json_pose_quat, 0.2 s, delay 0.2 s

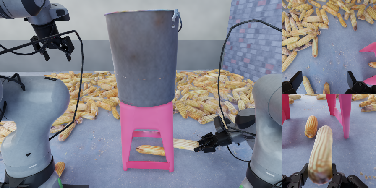R 410 -245 46, 20 82 -54, 97 -24 0, 47. L 347 377 490, 48 0 -88, -2 -100 -1, 88. Camera -415 4 617, 94 4 -33, 4 -100 0
{"right": {"position": [0.410, -0.245, 0.046], "rotation": [0.298, -0.689, -0.541, -0.379], "gripper": 0.047}, "left": {"position": [0.347, 0.377, 0.490], "rotation": [0.002, -0.969, 0.012, -0.246], "gripper": 0.088}}

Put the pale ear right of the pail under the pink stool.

{"right": {"position": [0.434, -0.156, 0.036], "rotation": [0.295, -0.694, -0.533, -0.384], "gripper": 0.006}}
